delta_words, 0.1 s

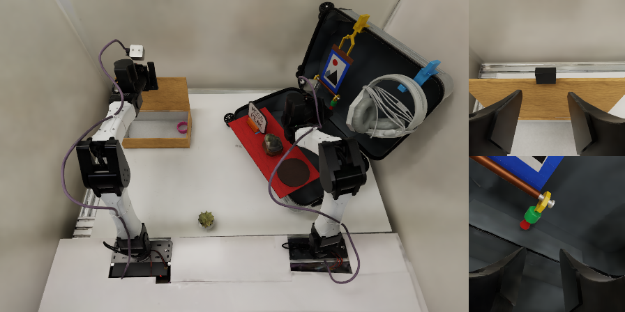R 361 746 656, 82 7 56, 51 -51 -69, 43. L -328 689 767, -3 27 96, 100 1 3, 58. Camera 950, 1 86 52, 100 -2 0

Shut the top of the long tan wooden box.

R left 6 up 7 near 15 tipaway 2 cw 1 tipleft 1 open 1 L tipaway 0 open 1
